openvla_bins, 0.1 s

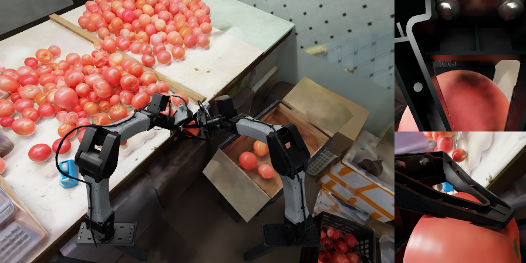R -35 -5 961, -95 24 21, 30 53 79, 76. L -22 -9 970, 85 25 47, 9 81 -58, 70. Camera 923, 2 -57 -82

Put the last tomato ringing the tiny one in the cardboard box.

128 128 128 127 128 127 184 128 128 128 128 128 128 178
